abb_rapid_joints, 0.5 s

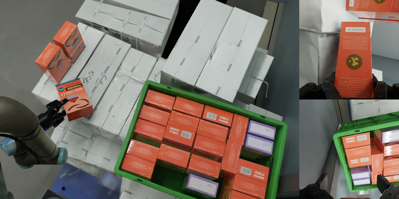R joints 44 -126 110 -95 -71 -40, 373 -375 430, 47 -1 -88, 2 100 1, 88. L joints 118 -43 143 -254 -126 96, 437 512 73, 92 -18 -36, 38 11 92, 61. Camera 244 -30 1271, 31 17 -93, 47 -88 0
T_ROB_R: MoveAbsJ [44.0,-126.4,109.6,-94.7,-70.8,-40.0], vmax, fine, tool0;
T_ROB_R: g_MoveTo 87.5;
T_ROB_L: MoveAbsJ [117.5,-43.0,142.8,-253.6,-126.0,96.2], vmax, fine, tool0;
T_ROB_L: g_MoveTo 61.1;

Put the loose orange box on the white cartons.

T_ROB_R: g_MoveTo 87.6;
T_ROB_L: MoveAbsJ [118.6,-55.5,140.7,-234.8,-125.3,65.8], vmax, fine, tool0;
T_ROB_L: g_MoveTo 30.2;
